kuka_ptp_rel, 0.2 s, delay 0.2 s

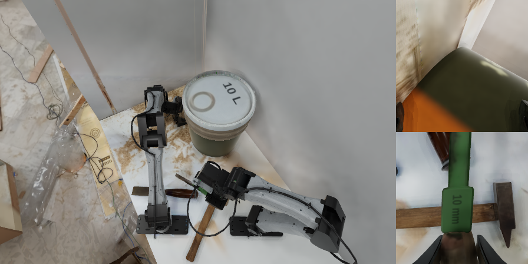R joints 63 58 45 -63 0 0, 87 -13 108, 10 21 -97, 89 -46 -1, 27. L joints 6 154 131 -75 68 -20, 500 77 53, 4 -93 -37, 51 -30 81, 98. Camera -156 42 982, 51 1 -86, 2 -100 0

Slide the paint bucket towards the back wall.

R: GRIP(0.0)
L: PTP_REL {A1 -0.06, A2 -2.19, A3 -1.10, A4 1.37, A5 -0.54, A6 -1.08}
L: GRIP(98.2)
